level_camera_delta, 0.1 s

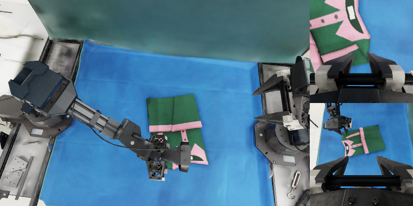R 296 532 227, -70 71 8, 10 -1 99, 68. L 49 806 116, 32 95 -2, -9 1 -100, 31. Camera 852, 2 92 40, 100 -2 0

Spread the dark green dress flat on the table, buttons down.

R502492500499501501500 L507492488499501498499
